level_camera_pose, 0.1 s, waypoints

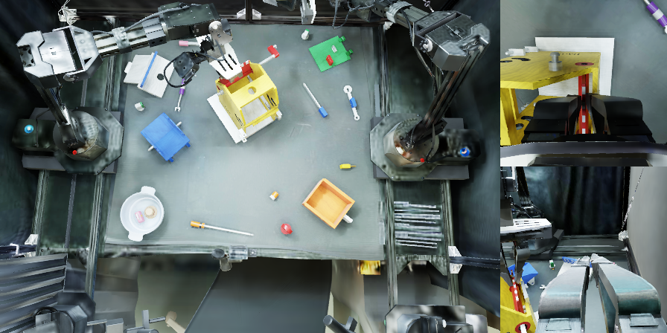R 47 783 577, -99 -6 -11, -12 5 99, 0. L -55 885 419, 6 99 -13, -54 14 83, 3. Camera 1064, 1 98 19, 100 -1 0
R512696394401494489488505599000 L486721355506599487446514583003

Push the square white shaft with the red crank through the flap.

R521717388407501462462507592000 L486721355505599488446513583000
